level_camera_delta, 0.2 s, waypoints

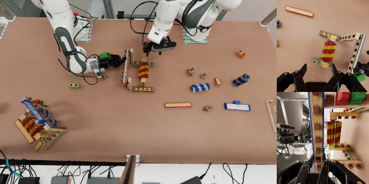R -89 765 490, 98 1 19, -1 100 1, 31. L 94 686 477, -9 99 -8, -97 -11 -22, 80. Camera 935, 0 95 32, 100 0 0

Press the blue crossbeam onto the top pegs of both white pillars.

R497494500500500499469 L459508508496504496501
